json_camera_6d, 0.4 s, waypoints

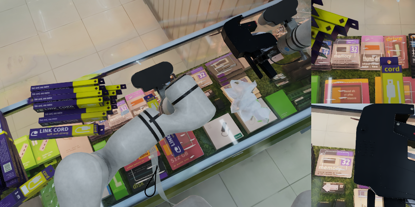R 345 -148 848, -9 9 99, 86 -50 12, 39. L 12 36 779, -13 14 98, 90 -40 18, 44. Camera 743, 0 -41 -91
{"right": {"position": [0.345, -0.148, 0.848], "rotation": [-0.510, -0.860, 0.033, 0.856, -0.503, 0.119], "gripper": 0.039}, "left": {"position": [0.012, 0.036, 0.779], "rotation": [-0.415, -0.907, 0.076, 0.900, -0.396, 0.181], "gripper": 0.044}}

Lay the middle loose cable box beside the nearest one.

{"right": {"position": [0.345, -0.152, 0.828], "rotation": [-0.506, -0.862, 0.037, 0.858, -0.498, 0.125], "gripper": 0.040}, "left": {"position": [0.010, 0.035, 0.770], "rotation": [-0.414, -0.907, 0.075, 0.900, -0.396, 0.181], "gripper": 0.044}}
